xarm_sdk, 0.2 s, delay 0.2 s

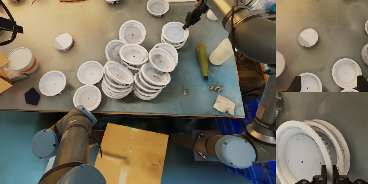R 714 -277 94, -34 48 -81, 38 -72 -58, 11. L 379 448 422, 48 0 -87, -1 -100 -1, 88. Camera 75 -5 761, 28 3 -96, 4 -100 -2
right.set_servo_cartesian([714.5, -277.4, 93.7, -144.5, 3.7, 30.1])
right.set_gripper_position(110)
left.set_servo_cartesian([379.4, 448.1, 421.7, -179.3, -29.0, -1.1])
left.set_gripper_position(850)

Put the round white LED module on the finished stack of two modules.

right.set_servo_cartesian([714.6, -277.4, 88.8, -144.4, 3.8, 30.1])
right.set_gripper_position(5)
